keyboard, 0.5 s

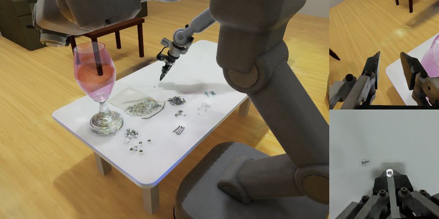R -25 696 1269, -38 91 16, 35 -1 93, 11. L -398 316 844, -42 49 77, 90 29 31, 30. Camera 734, 0 59 81, 100 1 0

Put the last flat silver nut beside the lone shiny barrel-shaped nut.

R> d56 r22 s94 k1 q1 l3 x2 L> x1
